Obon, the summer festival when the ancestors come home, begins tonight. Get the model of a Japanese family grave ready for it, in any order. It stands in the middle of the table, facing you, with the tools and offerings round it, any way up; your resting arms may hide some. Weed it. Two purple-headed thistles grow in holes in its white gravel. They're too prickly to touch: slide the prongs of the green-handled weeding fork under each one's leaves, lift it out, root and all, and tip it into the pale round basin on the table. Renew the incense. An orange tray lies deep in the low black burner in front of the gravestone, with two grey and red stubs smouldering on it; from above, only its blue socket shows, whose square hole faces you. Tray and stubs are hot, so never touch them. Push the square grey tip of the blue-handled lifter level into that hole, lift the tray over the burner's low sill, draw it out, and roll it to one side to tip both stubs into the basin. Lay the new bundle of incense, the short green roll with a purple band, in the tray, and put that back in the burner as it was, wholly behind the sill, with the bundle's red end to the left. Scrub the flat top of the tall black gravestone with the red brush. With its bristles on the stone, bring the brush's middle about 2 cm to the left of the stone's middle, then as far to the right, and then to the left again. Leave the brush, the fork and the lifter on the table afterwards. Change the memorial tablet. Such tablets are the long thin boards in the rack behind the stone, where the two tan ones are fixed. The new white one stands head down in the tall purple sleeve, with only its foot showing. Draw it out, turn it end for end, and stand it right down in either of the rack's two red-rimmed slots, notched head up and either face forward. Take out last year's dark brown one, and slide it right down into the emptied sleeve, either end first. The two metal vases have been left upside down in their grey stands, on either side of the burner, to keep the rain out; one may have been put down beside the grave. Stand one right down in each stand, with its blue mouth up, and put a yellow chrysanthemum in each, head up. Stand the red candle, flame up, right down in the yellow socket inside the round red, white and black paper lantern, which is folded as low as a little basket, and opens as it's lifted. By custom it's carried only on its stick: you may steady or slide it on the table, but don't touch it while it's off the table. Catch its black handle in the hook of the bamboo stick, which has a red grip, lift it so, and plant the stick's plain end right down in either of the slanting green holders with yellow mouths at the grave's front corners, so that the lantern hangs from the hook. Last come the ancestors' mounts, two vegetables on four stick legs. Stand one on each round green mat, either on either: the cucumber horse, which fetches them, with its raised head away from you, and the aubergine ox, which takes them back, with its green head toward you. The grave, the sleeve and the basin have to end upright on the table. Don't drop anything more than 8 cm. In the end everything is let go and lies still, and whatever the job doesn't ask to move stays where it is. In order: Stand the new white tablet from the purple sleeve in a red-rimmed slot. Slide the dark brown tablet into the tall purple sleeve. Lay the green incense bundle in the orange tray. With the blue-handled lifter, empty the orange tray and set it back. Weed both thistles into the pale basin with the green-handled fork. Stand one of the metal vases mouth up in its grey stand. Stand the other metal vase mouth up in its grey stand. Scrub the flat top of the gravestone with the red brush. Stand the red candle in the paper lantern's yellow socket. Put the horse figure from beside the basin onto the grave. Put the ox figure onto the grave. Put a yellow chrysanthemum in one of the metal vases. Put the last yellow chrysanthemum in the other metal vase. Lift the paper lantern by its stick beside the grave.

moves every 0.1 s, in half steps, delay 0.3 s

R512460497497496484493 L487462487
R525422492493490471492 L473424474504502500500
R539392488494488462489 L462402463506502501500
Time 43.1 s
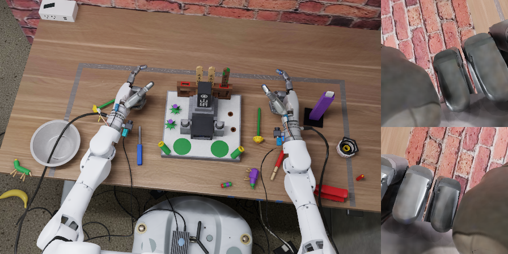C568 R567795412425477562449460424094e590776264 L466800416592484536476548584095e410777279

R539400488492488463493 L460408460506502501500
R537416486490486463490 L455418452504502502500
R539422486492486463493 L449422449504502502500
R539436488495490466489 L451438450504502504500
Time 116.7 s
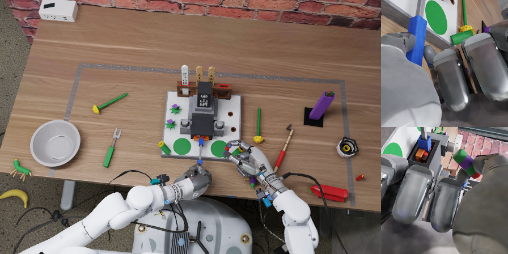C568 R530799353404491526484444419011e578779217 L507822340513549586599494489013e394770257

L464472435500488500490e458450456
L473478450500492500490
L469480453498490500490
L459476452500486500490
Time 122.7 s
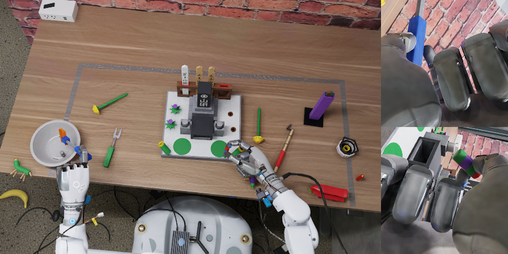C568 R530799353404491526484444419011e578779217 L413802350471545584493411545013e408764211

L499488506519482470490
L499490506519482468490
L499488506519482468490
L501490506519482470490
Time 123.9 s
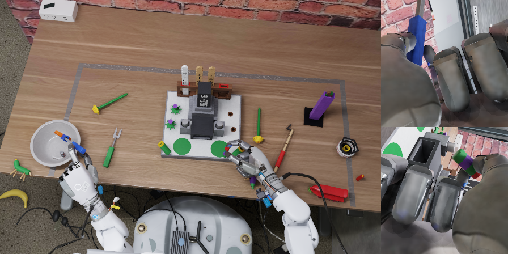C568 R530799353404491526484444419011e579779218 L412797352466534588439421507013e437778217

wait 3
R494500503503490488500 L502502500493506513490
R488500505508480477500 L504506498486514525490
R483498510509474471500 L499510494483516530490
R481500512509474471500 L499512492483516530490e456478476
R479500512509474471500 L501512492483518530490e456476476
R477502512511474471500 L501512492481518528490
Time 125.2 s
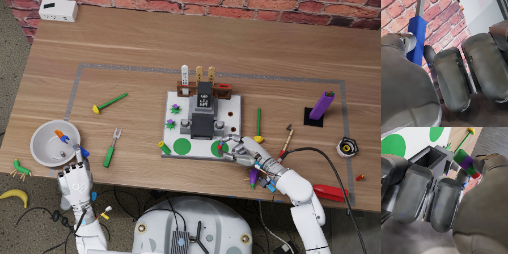C568 R523801355402522498492457410011e592776233 L413800350470541586473410533013e422771211

R473508513511474471500 L504510496481514530490
R475508514509474471500 L504510496481512530490
R475510514509474471500 L504510496479512532490
R475510516511474471500 L504510498479512530490
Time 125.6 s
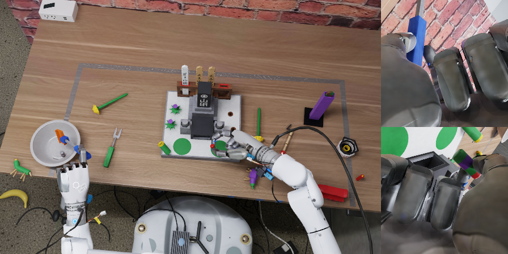C568 R518803357411542484499464407011e597774245 L413802350469546583496412547013e411765209

R477514514511474471500 L504508498481512530490
R479516512509474471500 L504508498481512530490
R481518512509476471500 L508506495481514530490
R481518512511476471500 L512502495483514530490
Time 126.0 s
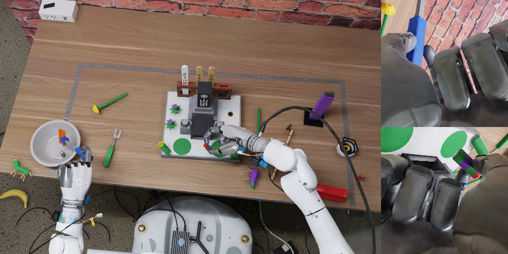C568 R514806359425561473509469405011e599771258 L414805349465551579519421559013e402757208

R489508507506484483500 L529492491487518529490
R494498505502494496500 L547484488491522527490
L561478484496526522490
L567476484498524518490
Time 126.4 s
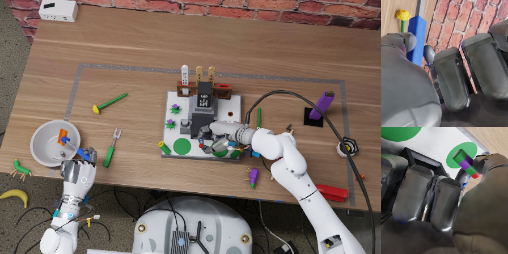C568 R510810360442574467518472406011e599769268 L417805348462552576540435565013e394749209

L555482487497518512490
L557484487499518512490
L565488484499520514490
L559490484499518512490
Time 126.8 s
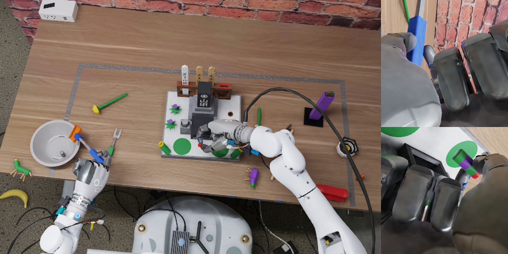C568 R510810361442574466518472406011e599768269 L430800345468549581560444557013e388742211

L561492484499518510490
L567494484499518512490
L561496484499516510490
L565500482497516510490e482492526
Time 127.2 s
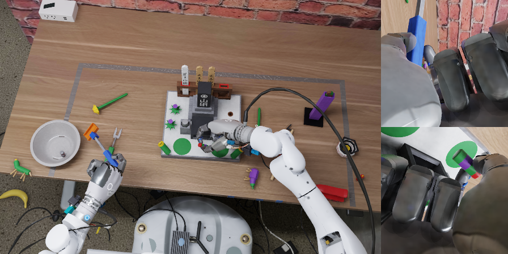C568 R510810361442574466518472406011e599768269 L442798343474546585572450549013e385739213

L569502481497518512490e481496532
L567500484499516510490
L565502486499516510490
L571506483499518510490
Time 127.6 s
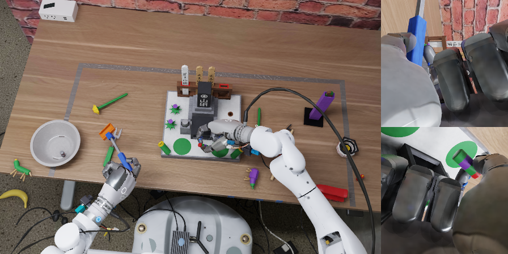C568 R510810361442574466519472406011e599768269 L454798339479545587581457541013e382738218

L563504486499516508490
L563508486499516510490
L569510483499518512490
L565510484499516510490
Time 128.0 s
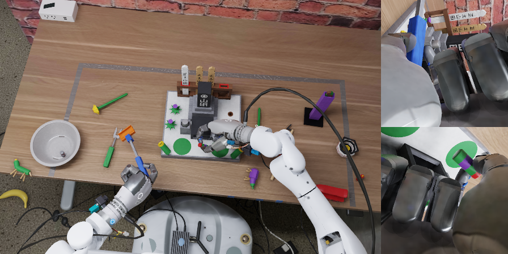C568 R510810361442574466519472406011e599768269 L466800337485544588587464533013e380740224

L565512486501516510490
L569516485501518512490
L561516486499516508490
L561518488499516508490
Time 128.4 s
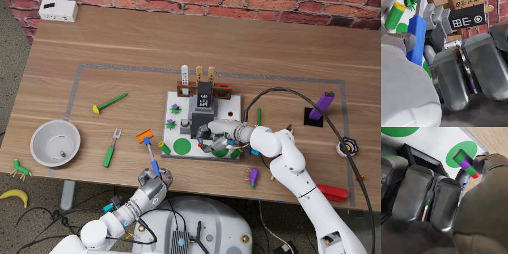C568 R510810361442574466519472406011e599768269 L476802334490544589593471524013e380743230

L565524488499518512490
L559520488499516510490
L557524491501518510490
L555530489501518512490
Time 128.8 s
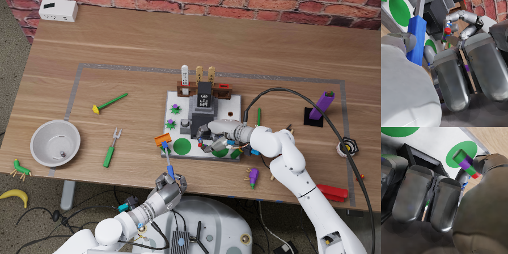C568 R510810361442574466519472406011e599768269 L488807331497544590597479513013e381750237

L551532489499516510490
L533518493498510504490
L526516496498508504490
L524522496499508506490
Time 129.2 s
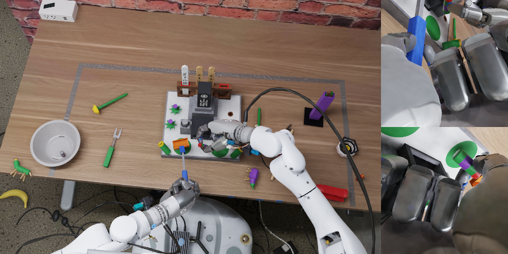C568 R510810361442574466519472406011e599768269 L499813329504544590599487501013e385759243

L524522496501510506490
L520518496500508504490e506512522
L514516497498506504490
L512514497498504504490
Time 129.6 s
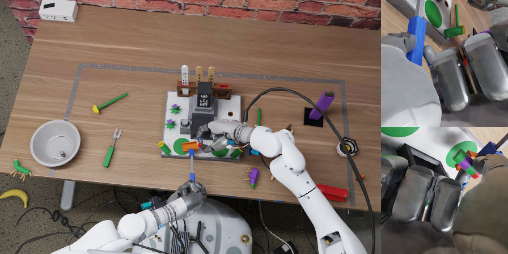C568 R510810361442574466519472406011e599768269 L503816328508544589600491496013e388763247

L512512497500504504490
L514512495500506502490
L514514495498506502490
L508510497
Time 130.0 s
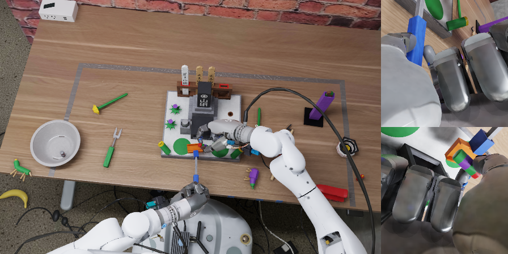C568 R510810361442574466519472406011e599768269 L505818328509544589600494494013e389764249

L504504500
hold
hold
hold
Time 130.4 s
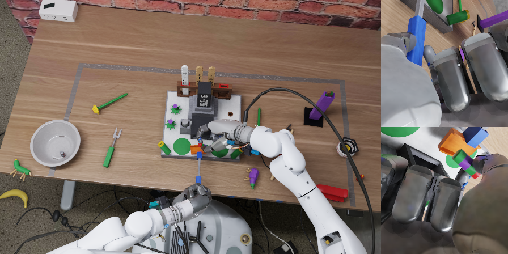C568 R510810361442574466519472406011e599768269 L506820327510545589599494491013e390766250

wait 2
R494508505504500500500
R491514507508500499500
R488518505510500499500
R490518503508500499500
R492514501
R494514501504500500500
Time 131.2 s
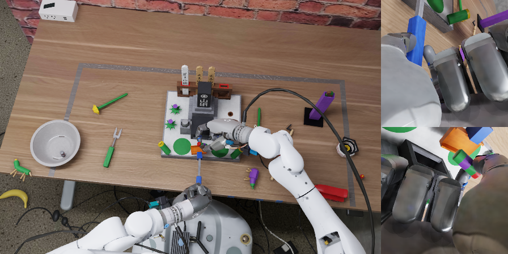C568 R509811362442576470518476405011e599769269 L506820327511545589599494491013e390766250

R494514503
R496512498
R498510498
R500510500502500502500
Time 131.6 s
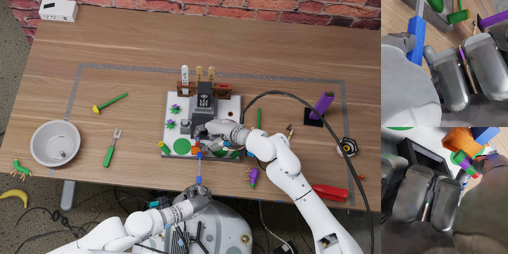C568 R508814363442577473518479404011e598770268 L506820327511545589599494491013e390766250

R500510498
R500506498
hold
hold
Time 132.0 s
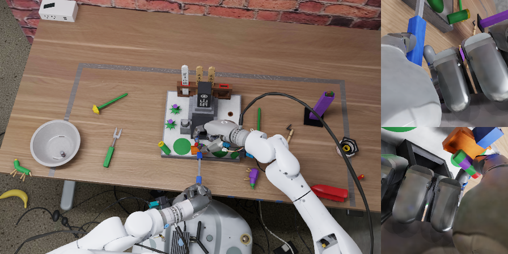C568 R508815363442577473518480404011e597770268 L506820327511545589599494491013e390766250

hold
R502502500500502500516
R502502500500502500516
R500500498500500500509
hold
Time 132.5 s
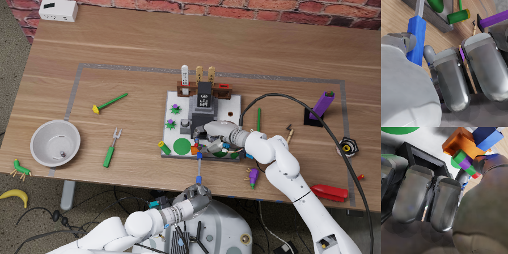C568 R508816363442577473518480404014e597770267 L506820327511545589599494491013e390766250

hold
hold
hold
R511478505
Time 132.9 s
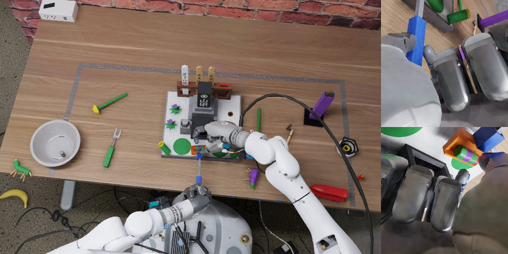C568 R508816363442577473518480404022e598770267 L506820327511545589599494491013e390766250

R521458510
R536434521
R542422524
R528448519
R511478511
hold
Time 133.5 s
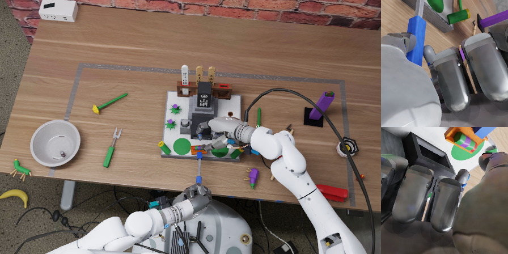C568 R514804365442576473518480404022e600768269 L506820327511545589599494491013e390766250

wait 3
R516474500499508508500 L499502510502504502491
R530448501500514518500 L496506520504510502491
R541442504502516520500 L491508529506512503491
R544448502500516520500 L489510533506510503491
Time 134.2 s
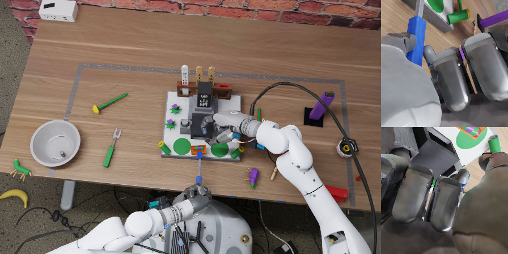C568 R515801365439575473517480404022e602766268 L507820327512545588599494490013e390765251

R548448501500518522500 L491512533506510501491
R546452502500516520500 L491512529506508501491
R550456501500516522500 L492508519504504502491
R555454503500518524500 L497502506
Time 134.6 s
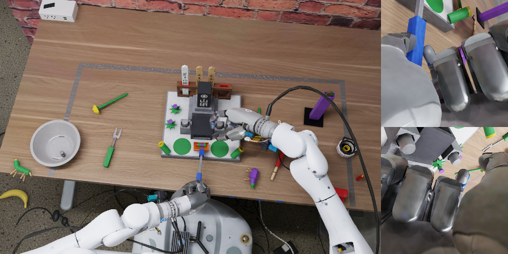C568 R522788366426565481509483402022e605766260 L506822332519543588598496481012e389764255

R553458503500518520500
R554462501500516520500
R558460501500518524500
R558468503500516522500
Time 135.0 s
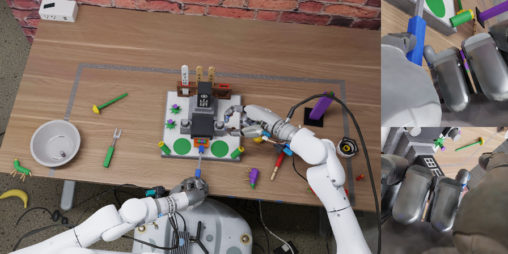C568 R533778367414551491500483401022e605767251 L505823334520541589598497479012e388764256

R560472502498516522500e494504462
R565470504498518524500
R561476504500518520500
R562480502500518522500
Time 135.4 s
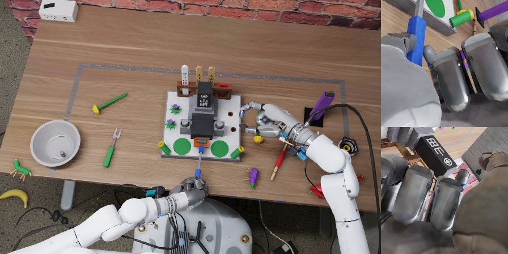C568 R542771367408538499494483402022e604768245 L505823334520541589598497479012e388764256

R567476504500520524500
R561482504500518520500
R560484502498516522500
R569482504498520526500
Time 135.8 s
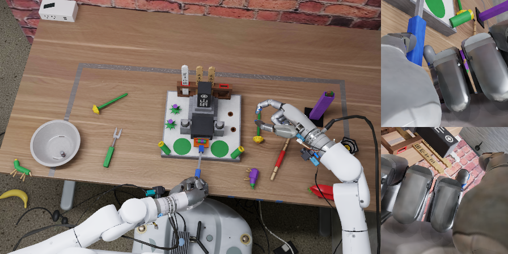C568 R555764367403522512484481403022e601771238 L505823334520541589598497479012e388764256

R557490505498516520500
R557492503498518522500
R562488502500520526500
R550496501500516520500
